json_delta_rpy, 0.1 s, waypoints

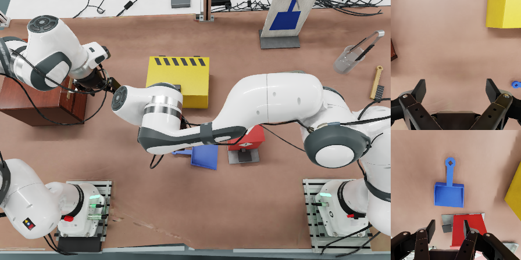R 215 71 196, -4 -42 -91, 100 -5 -2, 55. L 375 375 260, -1 -2 -100, -8 -100 3, 88. Camera -39 5 1038, 32 4 -95, -1 -100 -5

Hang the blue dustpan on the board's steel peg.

{"right": {"position": {"x": -12.5, "y": 16.0, "z": -63.3}, "rotation": {"roll": -1.4, "pitch": -0.5, "yaw": -1.2}, "grip": 0.62}, "left": {"position": {"x": 18.3, "y": 66.7, "z": 27.9}, "rotation": {"roll": 1.2, "pitch": -0.8, "yaw": 1.2}}}
